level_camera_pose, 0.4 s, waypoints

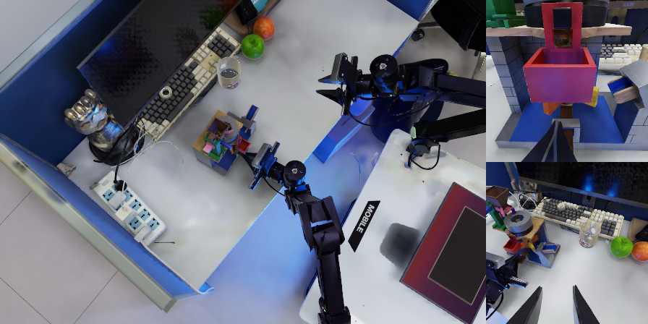R 211 1047 504, -86 46 20, 23 1 97, 28. L 1 1272 383, -86 9 50, 51 1 86, 0. Camera 1332, 0 96 27, 100 0 0
R553762376414546520523501597028 L500818346414509550551501586000

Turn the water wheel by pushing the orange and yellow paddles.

R553762376414546520523501597027 L493818340416508553553501585000
